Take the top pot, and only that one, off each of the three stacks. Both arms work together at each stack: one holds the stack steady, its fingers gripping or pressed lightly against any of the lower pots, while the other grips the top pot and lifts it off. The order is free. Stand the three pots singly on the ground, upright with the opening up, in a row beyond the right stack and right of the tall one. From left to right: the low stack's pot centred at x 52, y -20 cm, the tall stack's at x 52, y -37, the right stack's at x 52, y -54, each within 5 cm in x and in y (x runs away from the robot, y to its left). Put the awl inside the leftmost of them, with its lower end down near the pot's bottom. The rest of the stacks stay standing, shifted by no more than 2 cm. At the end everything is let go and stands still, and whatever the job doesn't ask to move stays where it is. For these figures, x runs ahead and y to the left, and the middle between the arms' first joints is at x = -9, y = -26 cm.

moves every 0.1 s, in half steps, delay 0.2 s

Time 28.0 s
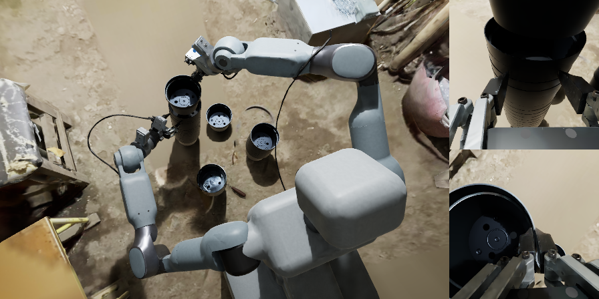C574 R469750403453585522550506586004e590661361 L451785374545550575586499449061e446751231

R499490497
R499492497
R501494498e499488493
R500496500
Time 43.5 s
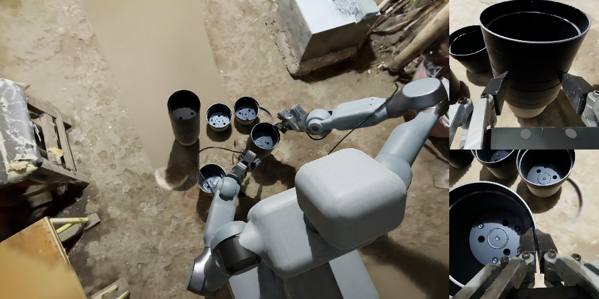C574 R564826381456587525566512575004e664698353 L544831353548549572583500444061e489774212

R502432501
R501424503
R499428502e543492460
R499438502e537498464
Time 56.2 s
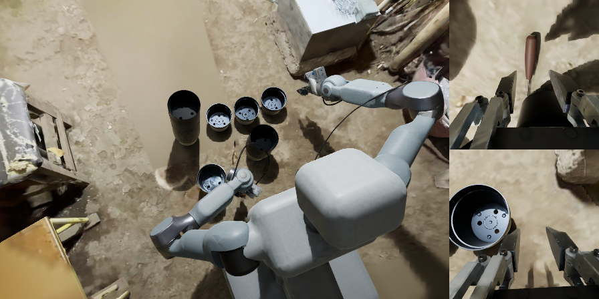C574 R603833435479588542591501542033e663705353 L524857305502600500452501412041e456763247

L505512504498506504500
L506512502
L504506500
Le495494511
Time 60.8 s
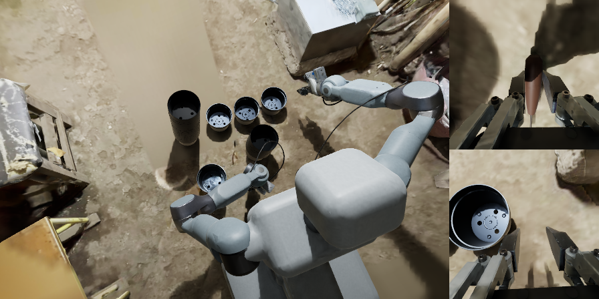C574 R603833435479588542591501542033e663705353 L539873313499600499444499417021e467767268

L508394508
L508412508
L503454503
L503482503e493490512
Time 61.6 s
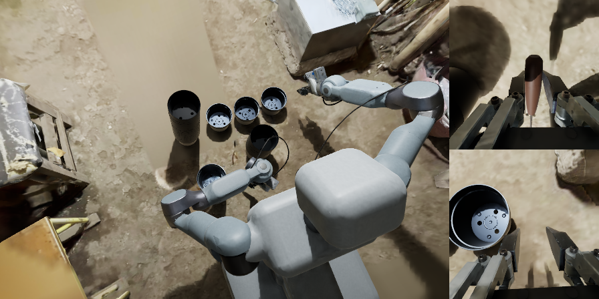C574 R603833435479588542591501542033e663705353 L540852314500600499444499417021e461762271

hold
L494484513504494502490
L490470524506486501490
L479448548513476499490
L469434561516470498490
L468430574518468499490
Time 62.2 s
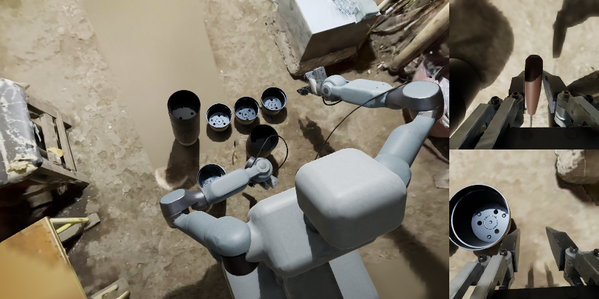C574 R603833435479588542591501542033e663705353 L537847318499600503453503412021e460761272

L467434577520466500490
L471446572520468493490
L472456564518470488490
L473468558518470484490
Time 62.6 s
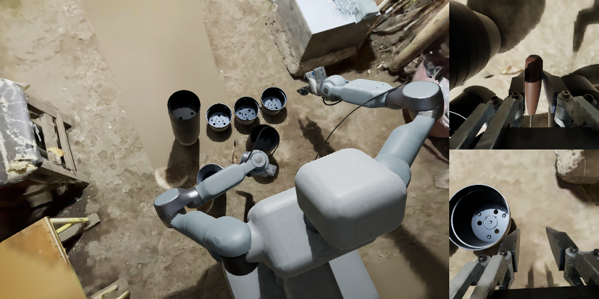C574 R603833435479588542591501542033e663705353 L531834333499599517475516405021e457759269

L478472556520472483490
L475478553518472484490
L476480555519470482490
L473484558519470482490e537538435
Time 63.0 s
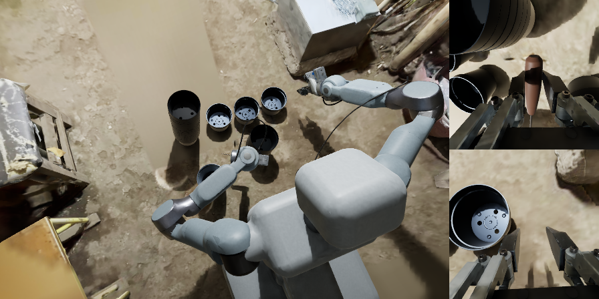C574 R603833435479588542591501542033e663705353 L526828344505595530496530405021e458763259

L473488554519470482490
L474490556519470482490
L472492555518470484490e563542451
L473494558518472484490e581548452
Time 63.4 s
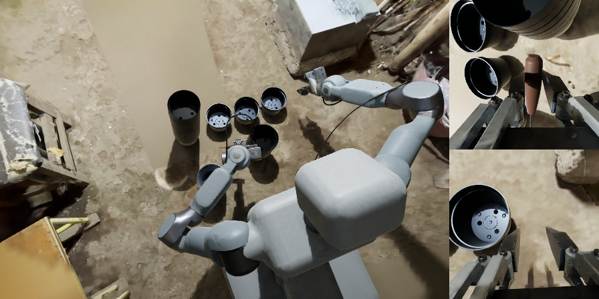C574 R603833435479588542591501542033e663705353 L521825357510589545520543412021e466770248

L474500554517470481490
L467502556517470481490
L469502556517470481490e592536474
L468504558513470480490e602536491
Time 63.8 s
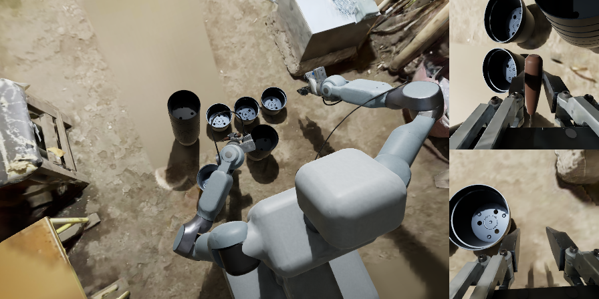C574 R603833435479588542591501542033e663705353 L517822369510580559542551425021e479777241

L470508559509470478490
L465510566505472478490
L470510565502474475490
L477506544501482483490
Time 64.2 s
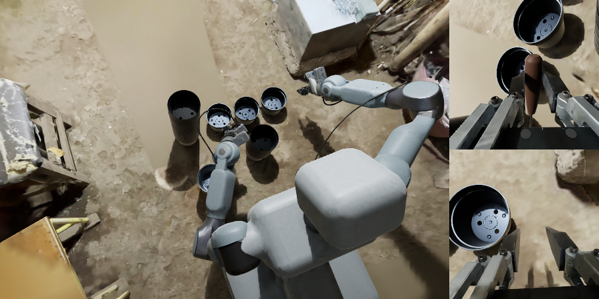C574 R603833435479588542591501542033e663705353 L512822382509573567563548439021e494782242

L475510544500482485490
L476512557501478478490
L478508545501484483490
L477512544500482485490
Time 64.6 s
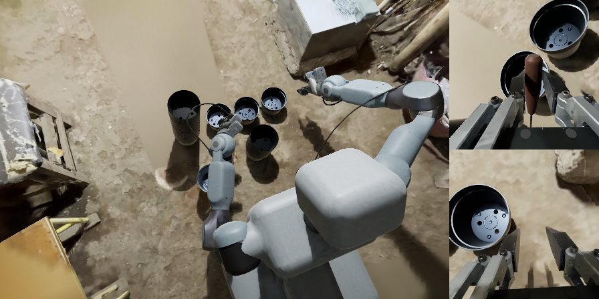C574 R603833435479588542591501542033e663705353 L508823393510571570577539450021e501783250

L476514555500478480490
L486510544501484483490e505494539
L481512535500486485490e491494531
L481514535499486487490
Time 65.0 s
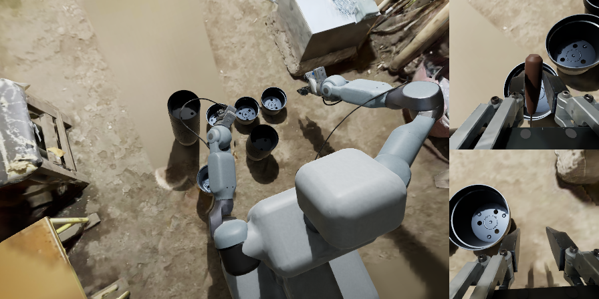C574 R603833435479588542591501542033e663705353 L504823403510569572587529460021e507783259

L486510538499486487490
L490510528500490489490
L491510516501494494490e479496513
L493508512500494496490e470496509
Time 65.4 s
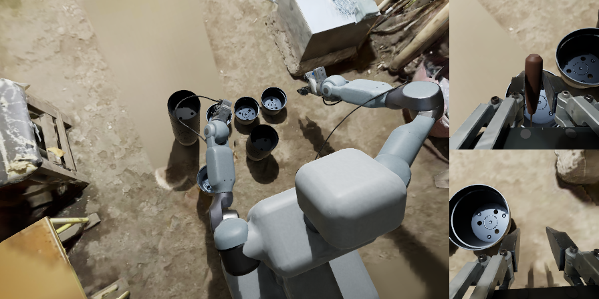C574 R603833435479588542591501542033e663705353 L502825410510568573592522468021e506782264

L491508511497494497490
L498506514500496496490
L496504514500496496490
L495506511500496496490e479496508
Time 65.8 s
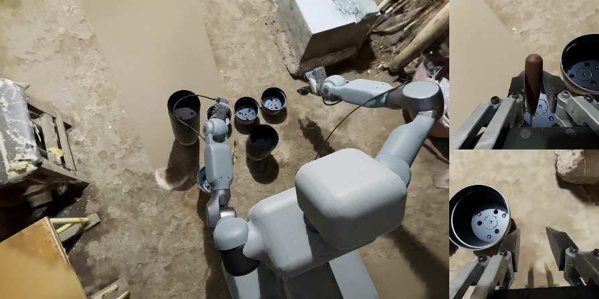C574 R603833435479588542591501542033e663705353 L500826412509567574594519472021e503781267

L494504513501494494490e473494508
L492508509
L498506504
hold
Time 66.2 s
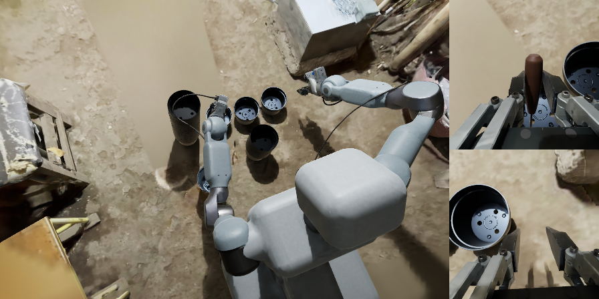C574 R603833435479588542591501542033e663705353 L499826415509566574596515475021e501780268

hold
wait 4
L502520501
L506536502499498497490
L509560499
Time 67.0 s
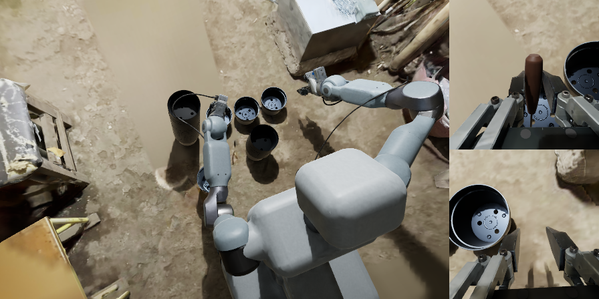C574 R603833435479588542591501542033e663705353 L499827415509566574595516475021e501780269

L506572501e484498502
L503568497e471496501
L497562497
L500552500
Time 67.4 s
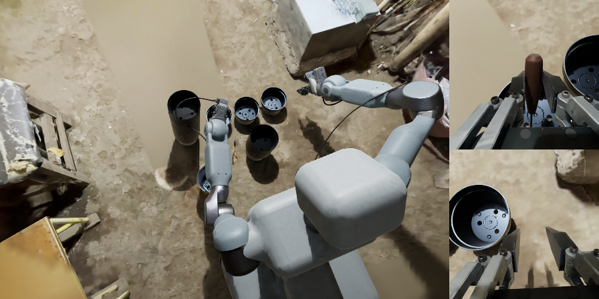C574 R603833435479588542591501542033e663705353 L501839415509567574596514476021e501780270

L501550498
L501542498e477494508
L502526501e469492506
L496524498
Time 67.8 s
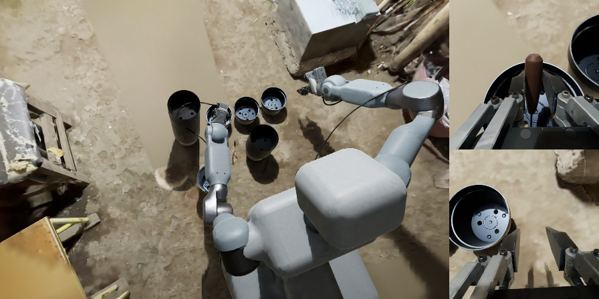C574 R603833435479588542591501542033e663705353 L501848416509567574596513476021e499779271

L500520500
L500518500
L501512503e478492506
L501510503e471492507
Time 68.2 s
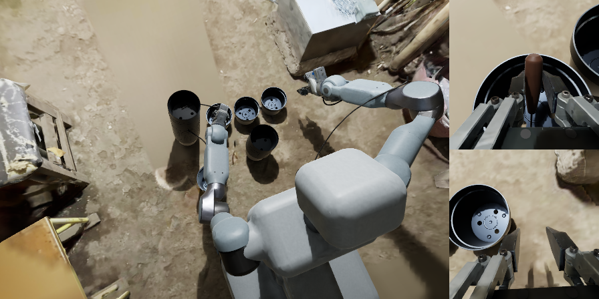C574 R603833435479588542591501542033e663705353 L501853415509567574596514475021e495778272

L496512500
L498514499
L500510500
L499504502
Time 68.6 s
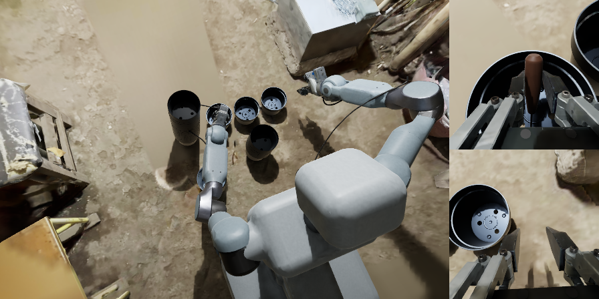C574 R603833435479588542591501542033e663705353 L501855415509567574596514475021e493777273

L500504500e486496503
Le486496503
hold
hold
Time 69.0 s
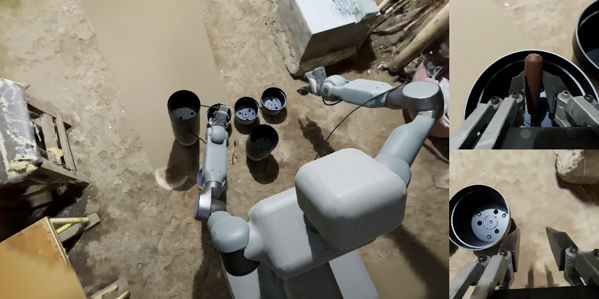C574 R603833435479588542591501542033e663705353 L501855416509567574596514476021e492777273

hold
L498502499500500500514
L498502499500500500513
L499502497500500500511
L502498501
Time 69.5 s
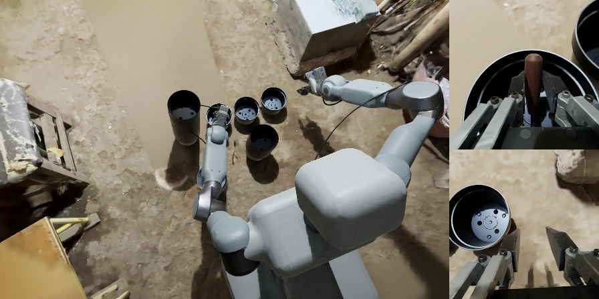C574 R603833435479588542591501542033e663705353 L501856415509567574596514476030e491776273

hold
L502496501
L502496501
L504476495
L506454487
L511418474
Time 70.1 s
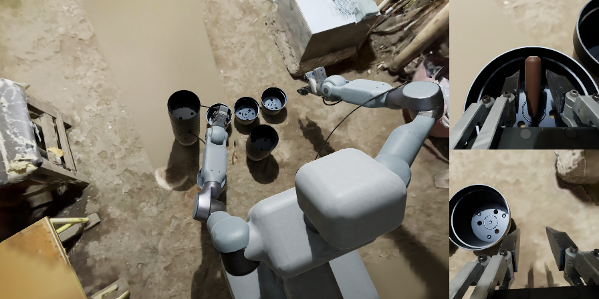C574 R603833435479588542591501542033e663705353 L500855414509568573596514475033e490777271

L513394464
L517382455e460502437
L519382450e459498439
L521404452
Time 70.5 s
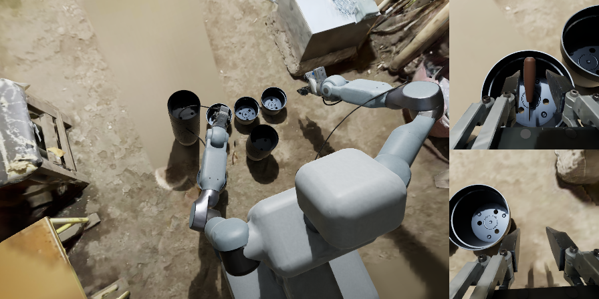C574 R603833435479588542591501542033e663705353 L502839406509568573596513476033e485778262

L524418460
L513452480
L501478494502504505500e455476504
L513492501
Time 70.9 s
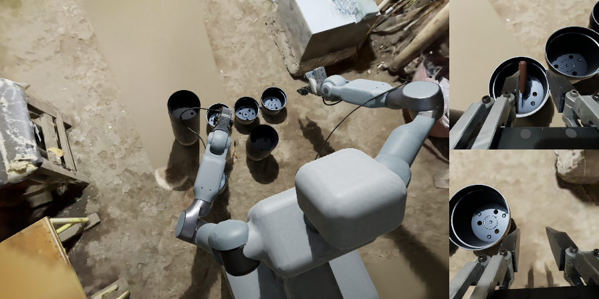C574 R603833435479588542591501542033e663705353 L503825398508567574596514477033e475775255

L504494502
L501492503
L501494503
L501496503
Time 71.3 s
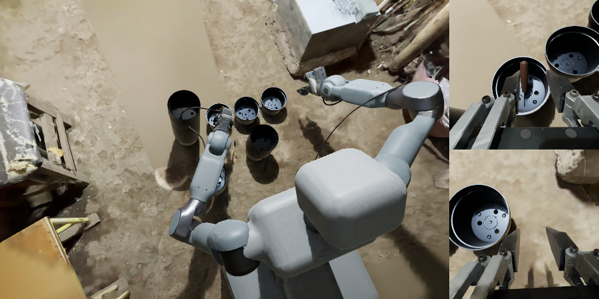C574 R603833435479588542591501542033e663705353 L504825398509567574596514475033e471773256

L501496503
hold
hold
hold
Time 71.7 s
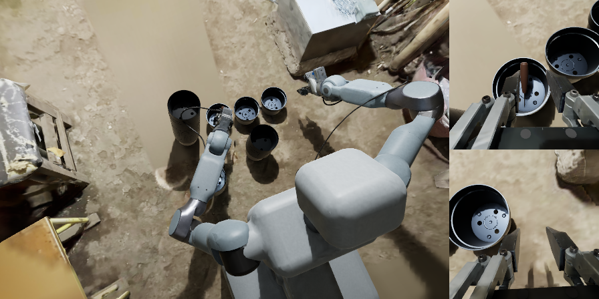C574 R603833435479588542591501542033e663705353 L504825398509567574596514475033e471773256

hold
hold
hold
hold
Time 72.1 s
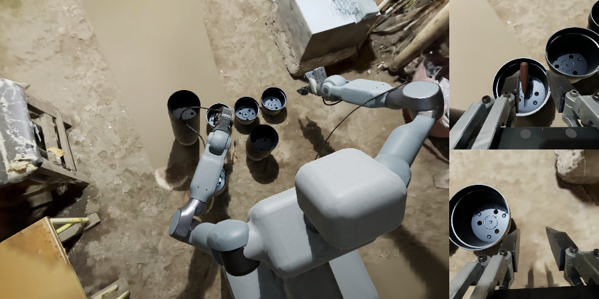C574 R603833435479588542591501542033e663705353 L504825398509567574596514475033e471773256

hold
hold
hold
hold
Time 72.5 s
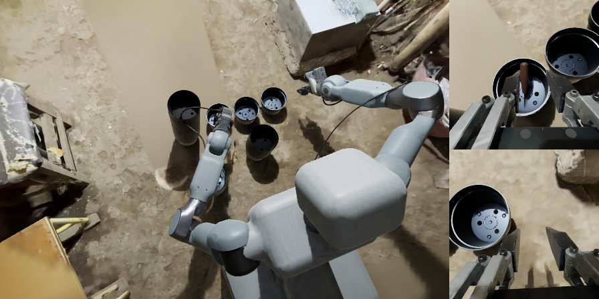C574 R603833435479588542591501542033e663705353 L504824398509567574596514475033e471773256

done
